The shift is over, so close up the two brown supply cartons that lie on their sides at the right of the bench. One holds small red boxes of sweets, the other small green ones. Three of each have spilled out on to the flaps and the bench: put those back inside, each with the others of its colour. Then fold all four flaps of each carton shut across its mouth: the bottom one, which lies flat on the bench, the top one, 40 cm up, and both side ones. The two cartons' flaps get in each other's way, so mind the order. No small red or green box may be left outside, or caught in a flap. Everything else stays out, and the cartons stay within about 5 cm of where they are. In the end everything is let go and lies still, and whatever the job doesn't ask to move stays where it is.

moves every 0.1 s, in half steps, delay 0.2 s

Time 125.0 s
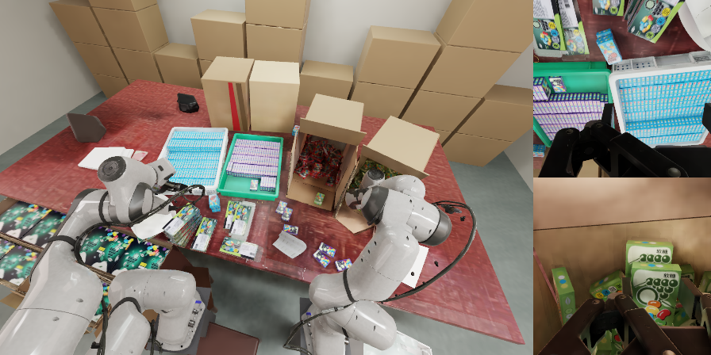C550 R649758417523595519430503572055e599626322 L410674376503588547401497511088e411628226

R504510502
R504506502
hold
hold
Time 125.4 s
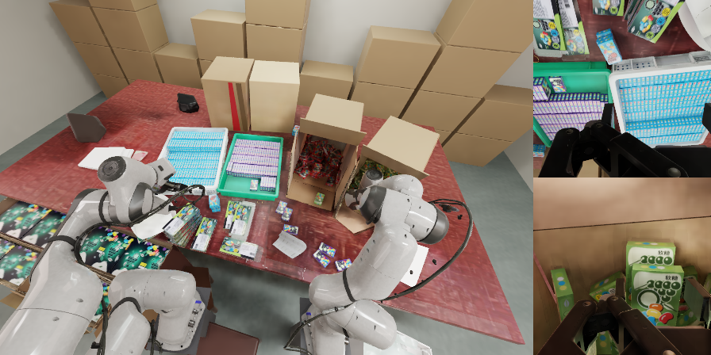C550 R649760417525595518431505572063e599627323 L410674376503588547401497511088e411628226

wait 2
R498498498
R498498498
R498498498
R498498498
R498498498
R498498498
R498498498
R498498498
R498498498
R498498498
R498498498
R498498498
R498498498
R498498498
R486478482
R472460465
R460456438498496502500
R452458417496492504500
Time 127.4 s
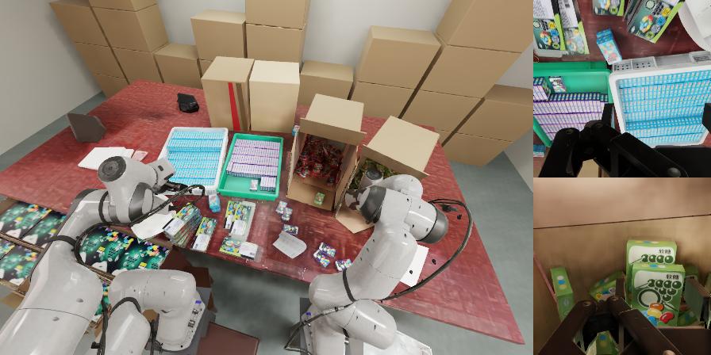C550 R649760417525595517431505572063e598627323 L410674376503588547401497511088e411628226

R448464401495488505500
R460476420496490504500
R462480420497488506500
R462482420499486506500
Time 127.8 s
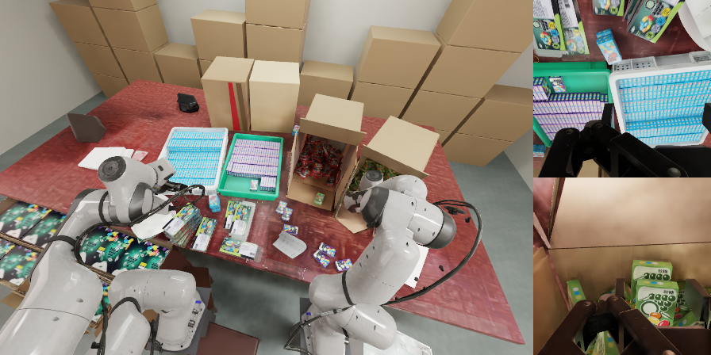C550 R643755408524596516429506570062e595620317 L410674376503588547401497511088e411628226

R457484412499484506500
R466486432501488506500
R458484434501486506512
R448484438501486506512
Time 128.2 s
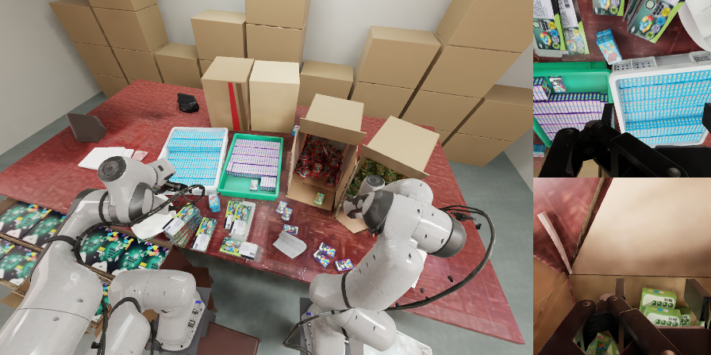C550 R638753397521597513425507566062e592615310 L410674376503588547401497511088e411628226

R438484433501484508510
R451486447503486506500
R444488456502492504500
R437490463
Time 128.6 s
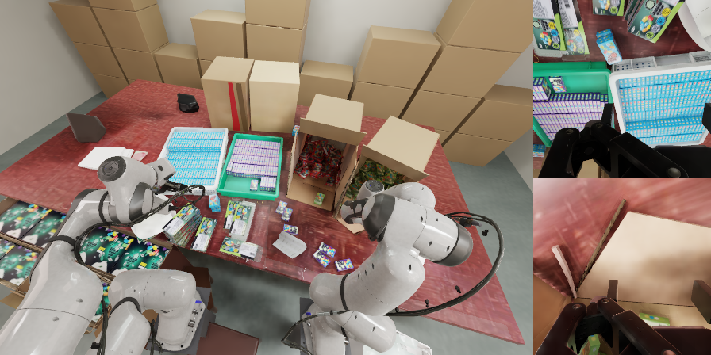C550 R632753388518598512422507562075e588611304 L410674376503588547401497511088e411628226

R422494467502498500500
R435494478
R428496488
R423496497504502498500
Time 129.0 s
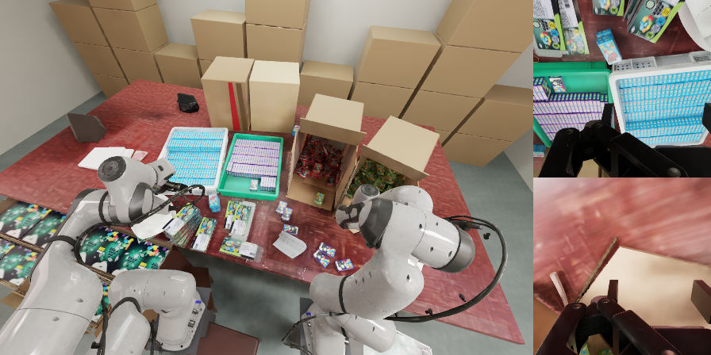C550 R621753380516598510419508558074e583608299 L410674376503588547401497511088e411628226

R412500502
R430498506
R429498516502500500500
R431496526502500498500
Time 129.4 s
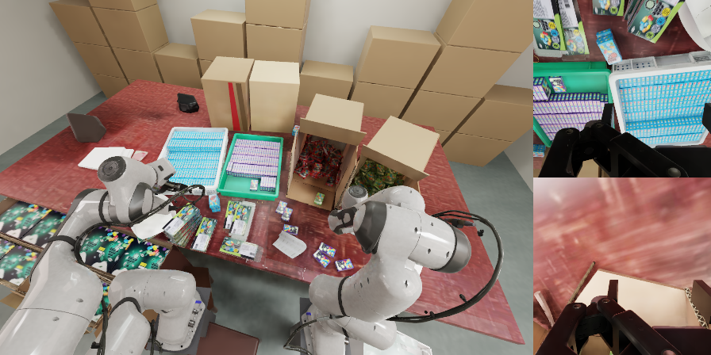C550 R611753379517598509419509558074e580606298 L410674376503588547401497511088e411628226

R422496535500498496500
R437496532
R441494547498496496500
R445496561498494496500
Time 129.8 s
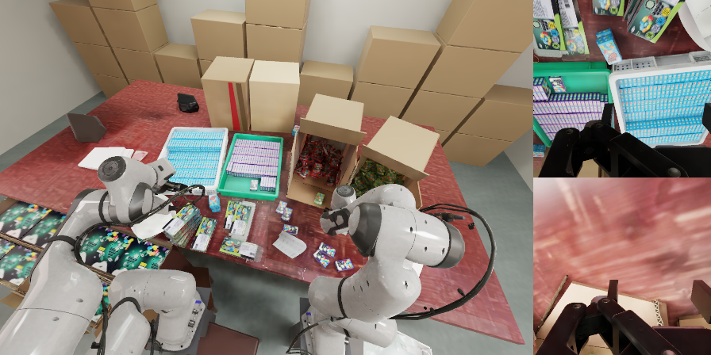C550 R598754380518598508419510558074e577606298 L410674376503588547401497511088e411628226

R440498576496492496500
R452502568498494498500
R455510578496494498500
R460516587496492498500
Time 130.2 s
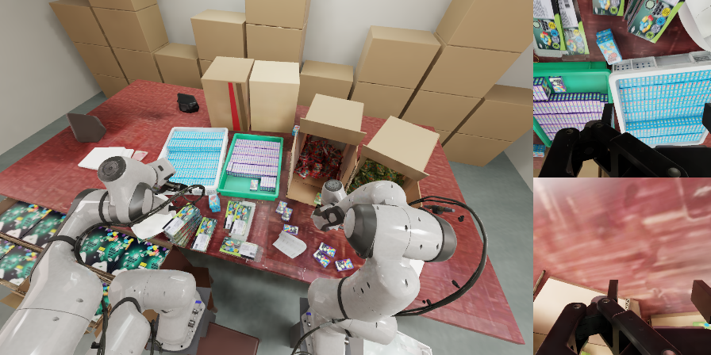C550 R589752385520598507417513554074e574607300 L410674376503588547401497511088e411628226

R458518602494492499500
R466518587496494500500
R481522593493494507500
R498526599492496515500
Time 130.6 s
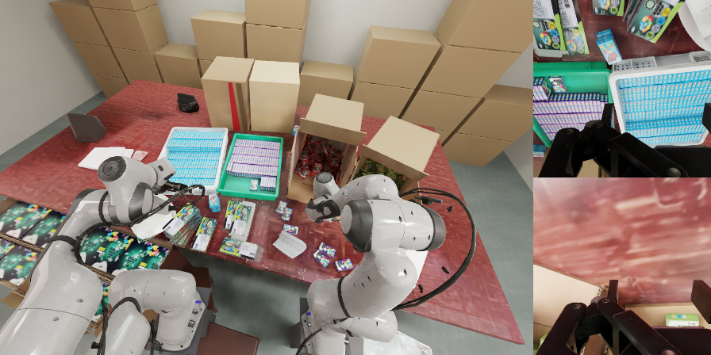C550 R583752394522597506415516550074e574609306 L410674376503588547401497511088e411628226

R507528606490494519500
R507528594492496519500
R510530585492496519500
R509528575492496517500
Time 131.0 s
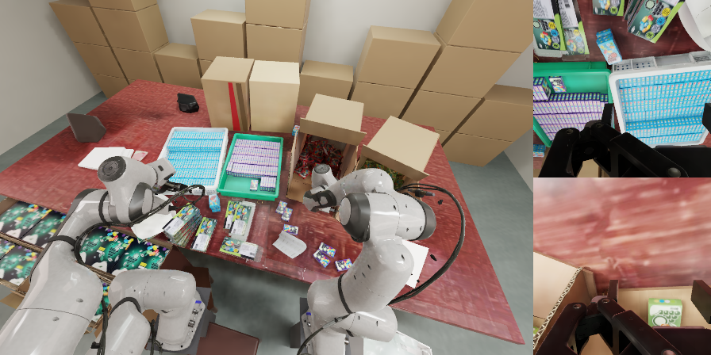C550 R582753405519598503414515548074e577613314 L410674376503588547401497511088e411628226

R510524569494496517500
R508522564496496515500
R507520556496496515500
R504520548495496513500
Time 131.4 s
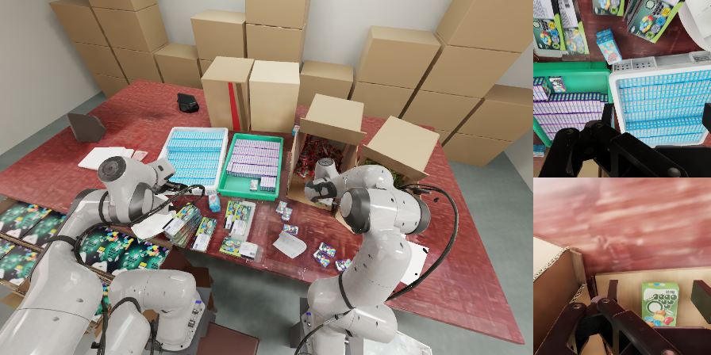C550 R585755413514599500412512546074e580618320 L410674376503588547401497511088e411628226

R503518542497498512500
R503516540497498512500
R502516538497498512500
R502516538497498512500
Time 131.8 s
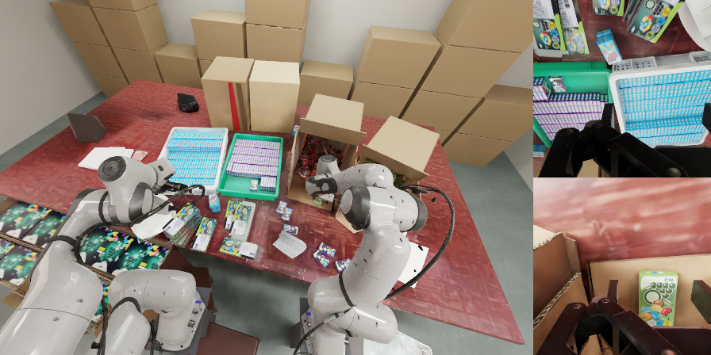C550 R586756418511599498411511545074e582621324 L410674376503588547401497511088e411628226

R502514532499498510500
R499514526499498510500
R498514520501498508500
R496512519501498508500
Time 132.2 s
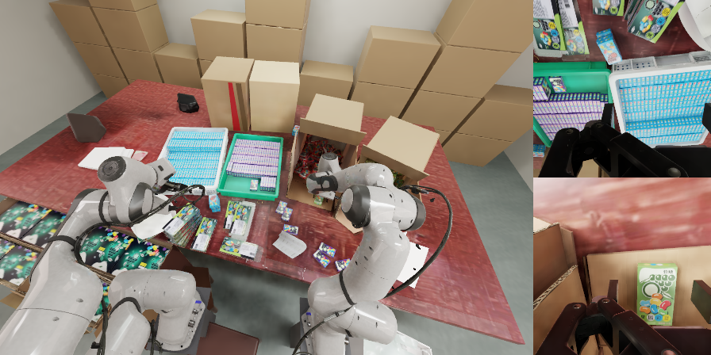C550 R587756420510599497411510545074e584623325 L410674376503588547401497511088e411628226

R496510517501500508500
R496510517501500508500
R498510514501500506500
R501510510
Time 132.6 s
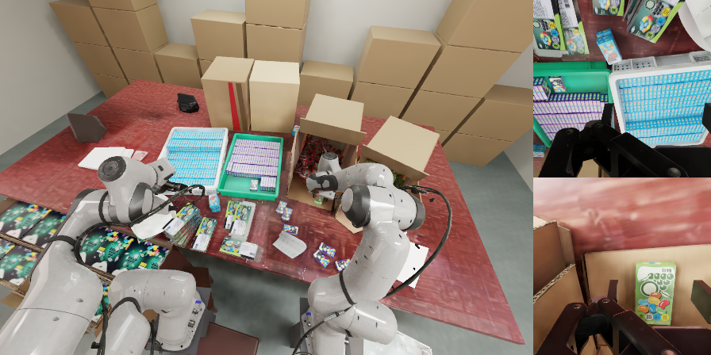C550 R587757421508600497411509544074e584624326 L410674376503588547401497511088e411628226

R501506506
R498502504
hold
R498496500
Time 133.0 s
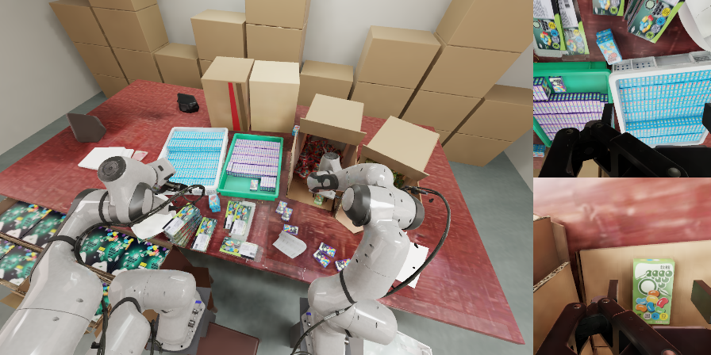C550 R587758422506600497411507544074e585625327 L410674376503588547401497511088e411628226

hold
R500498496
R502498496
R502498496
R502498496
R502498496
R502498496
R500524496
R500550496500498500500
R500564498
R500570504
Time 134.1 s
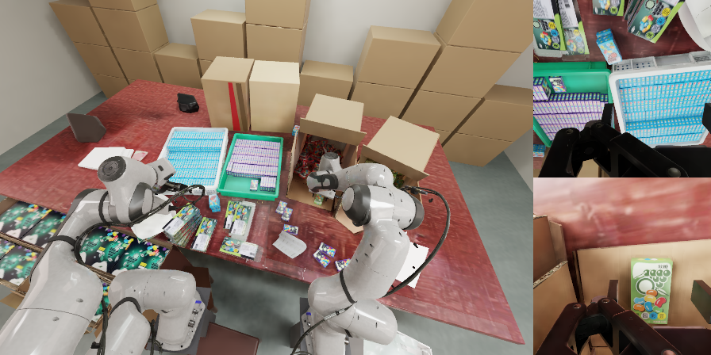C550 R586759423506600497410507544074e585626328 L410674376503588547401497511088e411628226

R501556508
R503540510
R503522512
R506510513504498496500
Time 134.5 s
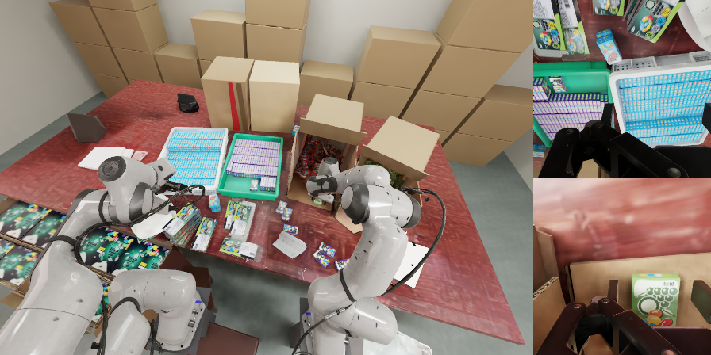C550 R586766421504600496410506544074e586629330 L410674376503588547401497511088e411628226

R506506515504498496460
R506506513504498496460
R506508513502498496460
R503508512502498496460
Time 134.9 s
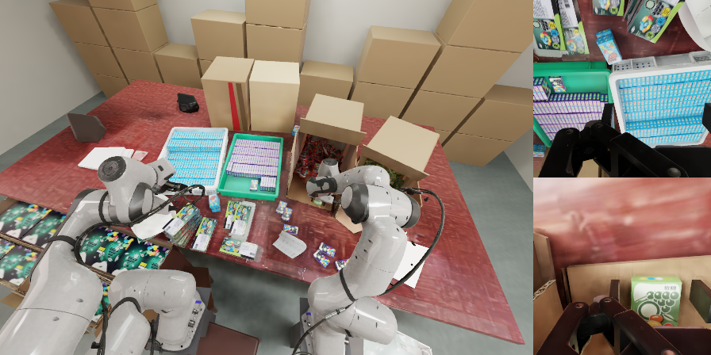C550 R586768421504600496410505544072e587629331 L410674376503588547401497511088e411628226

R501508510502500496460
R501508506500502498460
R500460504500502500460
R500412502500502500460
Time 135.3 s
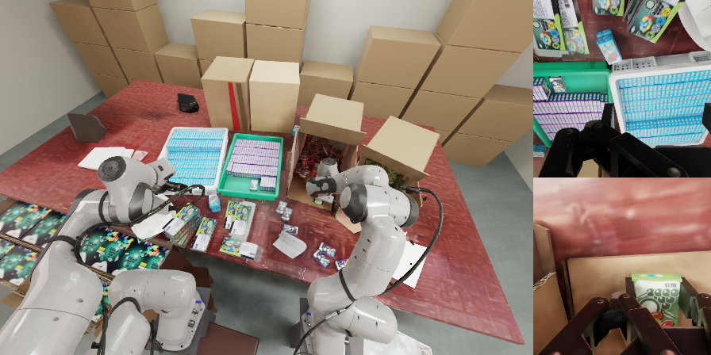C550 R586767422506600497410507542045e586629331 L410674376503588547401497511088e411628226

R500414498
R497424488
R493448479
R493470475495500505490
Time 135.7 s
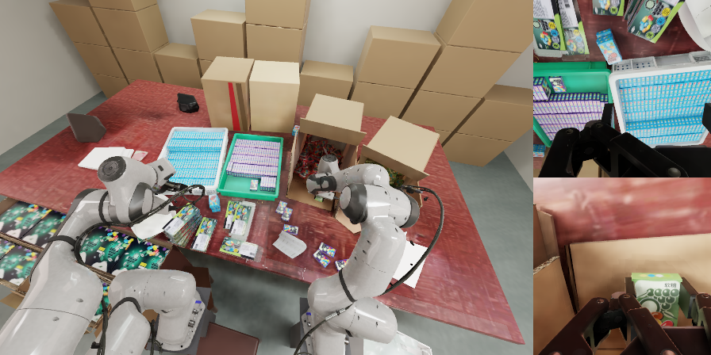C550 R587762426508600499410507543045e585628330 L410674376503588547401497511088e411628226

R493482473495500505490
R493486473495498505490
R495484474495498505490
R498484480
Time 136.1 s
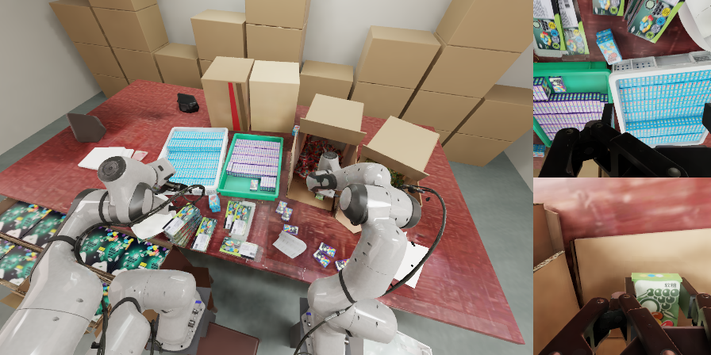C550 R587758425508600499411507544045e584626329 L410674376503588547401497511088e411628226

R501488488
R501494494
hold
R498504500
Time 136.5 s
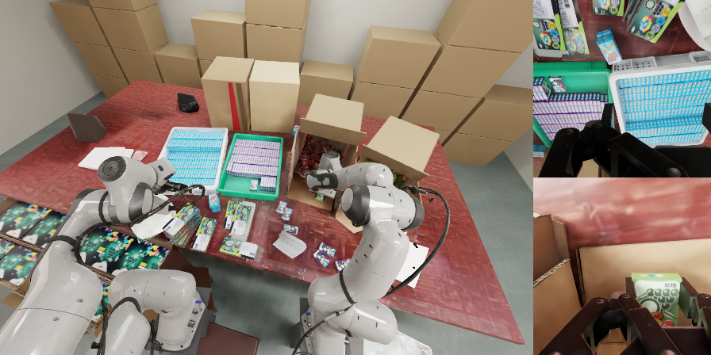C550 R587756423506600497410507543045e584625327 L410674376503588547401497511088e411628226

R498504504
R499504506
R499502506
R499502506
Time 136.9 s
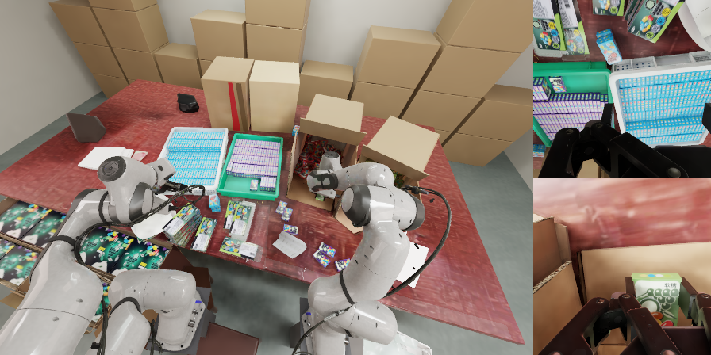C550 R586756422506600496410507543045e584624326 L410674376503588547401497511088e411628226

R499502506
R501502506
R501502506
R501502506
R487496479505506495490
R476488454509512489490
R465480428512518484490
R469476427512516482490
R483470411512516482490
R496468402512518484490
R505468391514520484490
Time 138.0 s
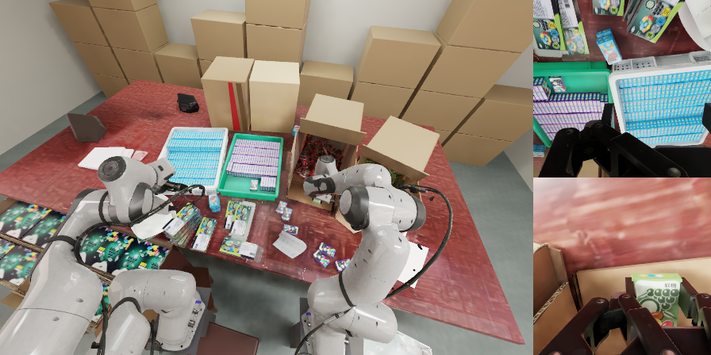C550 R581756416509600499413508549045e581620322 L410674376503588547401497511088e411628226

R509474406512516486490
R515476404513516488490
R519478403511516493490
R526480394511518493490
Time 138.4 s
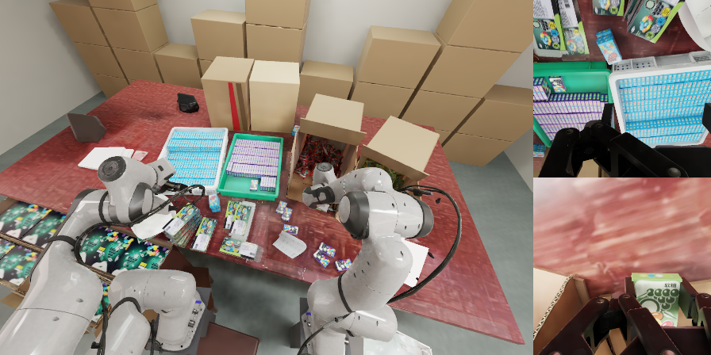C550 R580754405514599502418510556045e577614315 L410674376503588547401497511088e411628226

R522482411509516495490
R528482412511516495490
R536480411513518494490
R543482406513520494490
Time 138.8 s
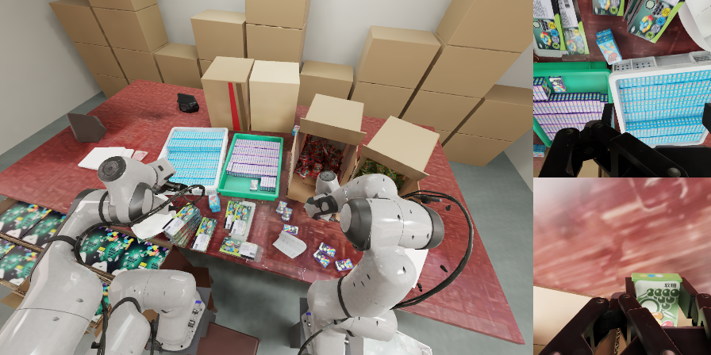C550 R583753392516599504423510563045e574608305 L410674376503588547401497511088e411628226

R537482421511516495490
R553482439511514495490
R569482458511512493490
R589486467511512493490
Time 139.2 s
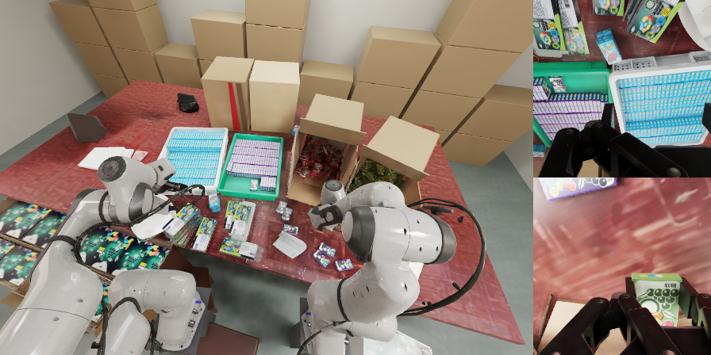C550 R588752382517598506428509569045e573606298 L410674376503588547401497511088e411628226

R574490475509510493490
R573492489509508495490
R575492501509508495490
R584492510509508495490
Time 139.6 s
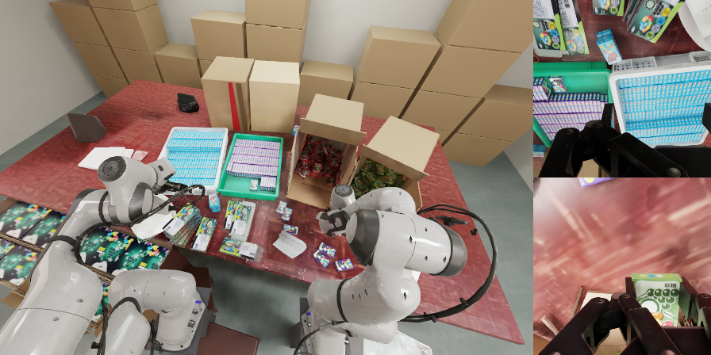C550 R600750377521597508433508574045e574604293 L410674376503588547401497511088e411628226

R572496514507506495490
R577498519507504495490
R581504525505504495490
R592506529505504495490
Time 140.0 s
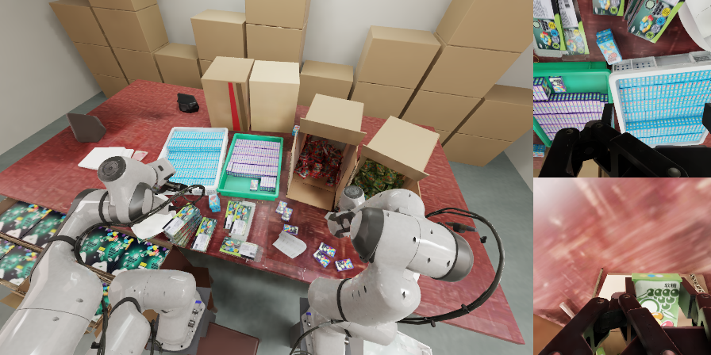C550 R611749377523597510436507577045e576605293 L410674376503588547401497511088e411628226

R578508527505502495490
R579510537505500495490
R578512547505500495490
R583512557505500495490
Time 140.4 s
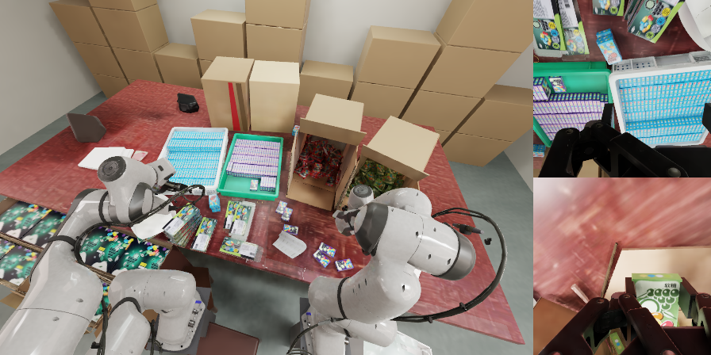C550 R623748379526596511439507579045e580606296 L410674376503588547401497511088e411628226

R570512550505498495490
R564514561504494496490
R557516574504490496490
R557516588504488496490
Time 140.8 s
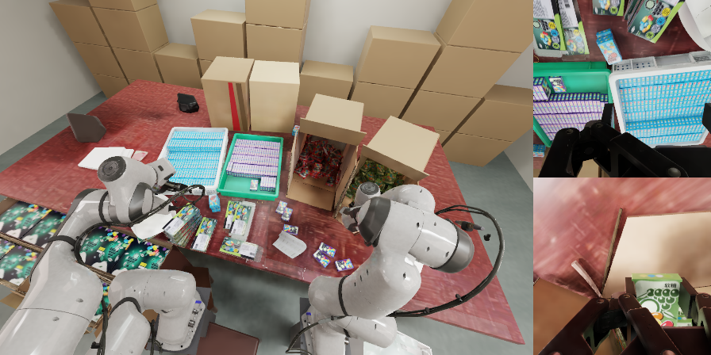C550 R633748385528595513441506580045e584608301 L410674376503588547401497511088e411628226

R545516575504488498490
R542518580504488498490
R538518586504488498490
R535518594504488498490
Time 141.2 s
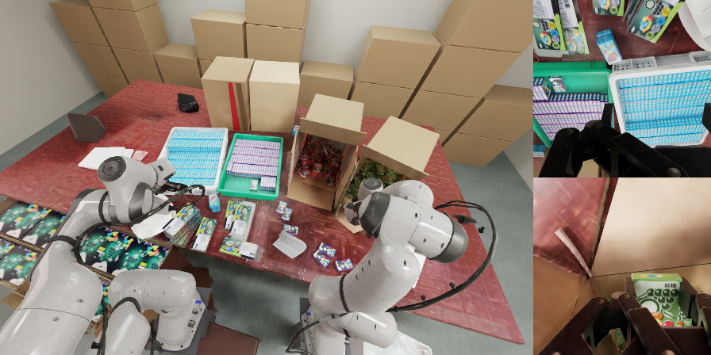C550 R640749395529594516438506578045e588612307 L410674376503588547401497511088e411628226

R530516585504490500490
R527520575502492500490
R526522563500492500490
R524520553500494498490
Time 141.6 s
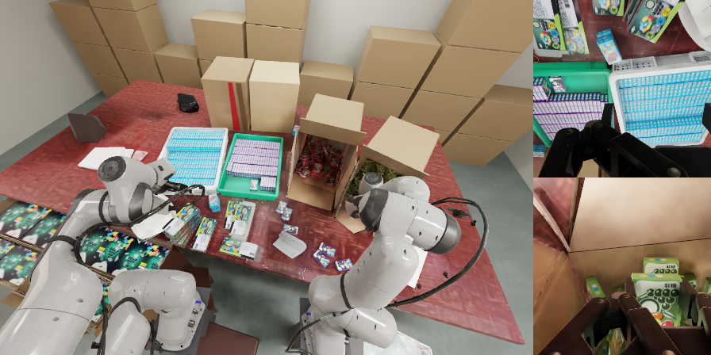C550 R644750406529594519434505575045e591616313 L410674376503588547401497511088e411628226

R522518546
R517516538
R514514531498496500490
R511516525
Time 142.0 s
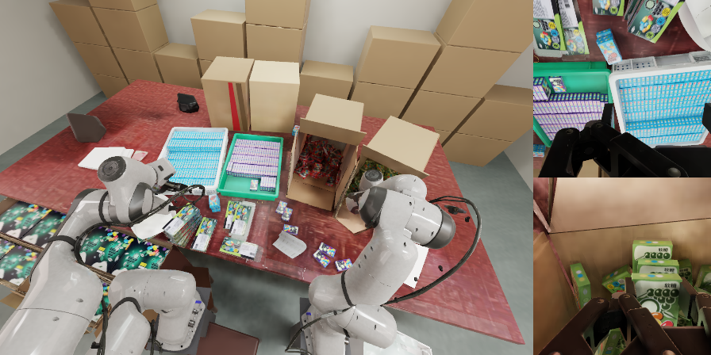C550 R647751413529593521433505574045e594620317 L410674376503588547401497511088e411628226

R510520519
R510522515
R510524513
R507520511
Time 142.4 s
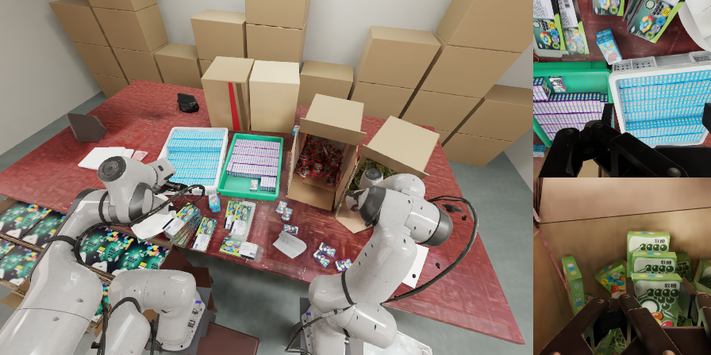C550 R649753416529593521432505573045e595622320 L410674376503588547401497511088e411628226

R507514507
R505510505498498498517
R504508504498498498517
R504506502498498498517
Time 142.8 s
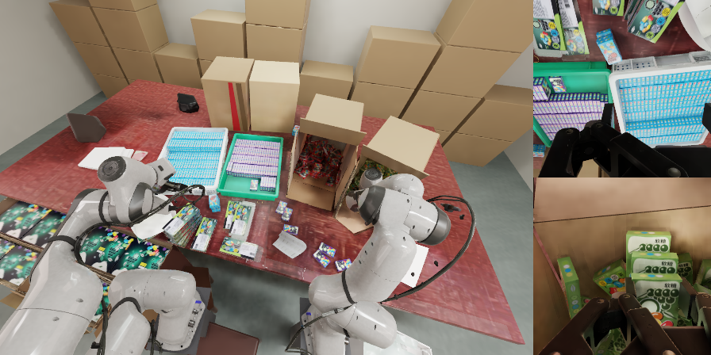C550 R649754417529593521432505573045e596624321 L410674376503588547401497511088e411628226

R502506502498498498511
R502506502
R502506502
hold
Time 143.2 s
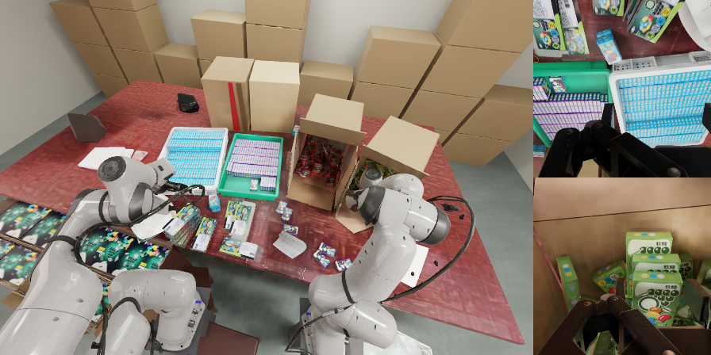C550 R649755418529593521432505573062e596624321 L410674376503588547401497511088e411628226

hold
hold
hold
hold
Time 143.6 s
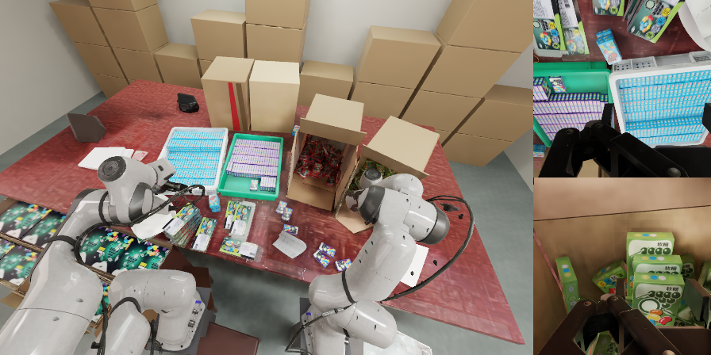C550 R650756418529593520432506573062e596625322 L410674376503588547401497511088e411628226

hold
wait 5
R488478483
R476458467
R467444441498500502500
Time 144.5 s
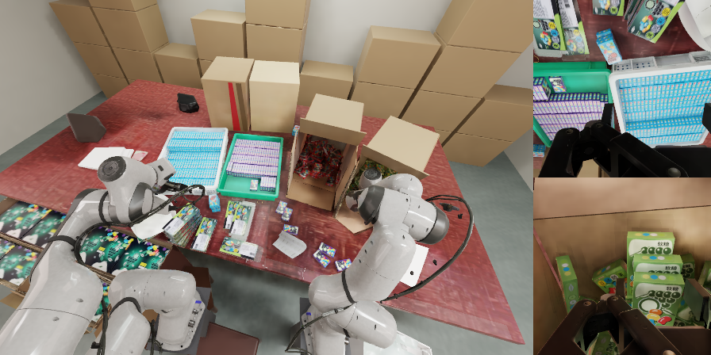C550 R650756418530593520431506572062e596625322 L410674376503588547401497511088e411628226

R458436416496498502500
R454434399492498503500
R462450416495496505500
R463452412493496505500
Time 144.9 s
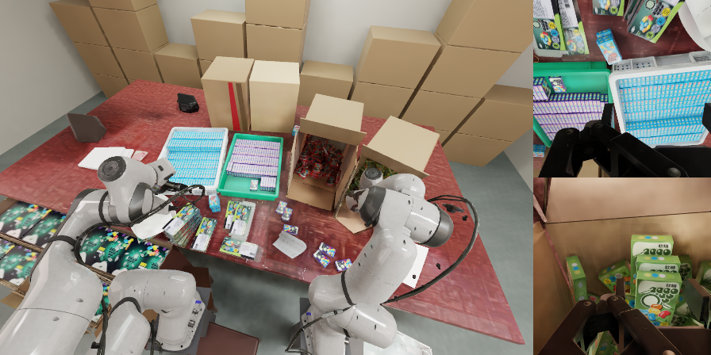C550 R648751415530593520431507572062e594621319 L410674376503588547401497511088e411628226

R463454408493494507500
R462452400491494507500
R466460417495496505500
R466444403500492504460
